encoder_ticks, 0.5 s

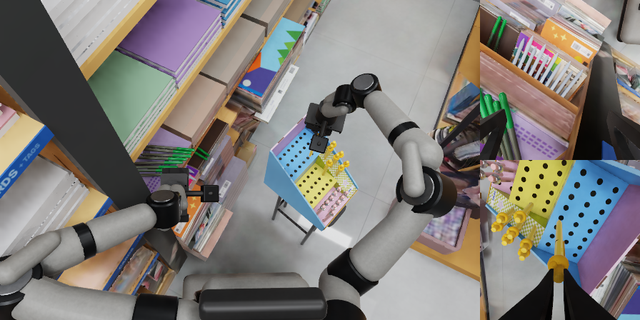R joints 41 157 57 -89 24 -52 -59, 493 -212 293, 0 0 -100, 33 94 0, 8. L joints -94 75 -101 -141 16 52 -34, 304 186 297, 29 2 -96, -96 0 -29, 89. Camera -43 41 1259, 42 -2 -91, -2 -100 1
2513,3836,2693,1037,2323,1457,1372,8,981,2906,898,445,2229,2637,1665,89

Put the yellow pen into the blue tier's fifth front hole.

2546,3837,2719,1051,2307,1462,1369,0,981,2906,898,445,2229,2637,1665,89
